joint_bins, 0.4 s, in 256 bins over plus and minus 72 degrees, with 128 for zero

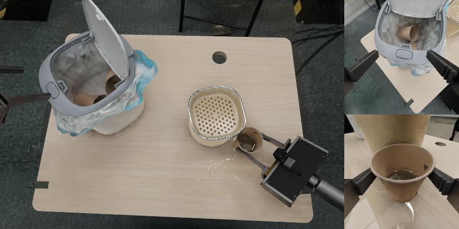R joints 123 -88 -86 -43 73 53 -91, 584 -133 62, 59 71 -37, 77 -64 -1, 65. L joints -144 -80 98 -81 -35 102 24, 632 357 309, 44 -36 -82, -65 -76 -1, 78. Camera 439 61 737, 31 3 -95, 4 -100 -2

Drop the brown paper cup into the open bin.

126 129 128 122 127 130 133 173 128 128 128 128 128 128 128 217
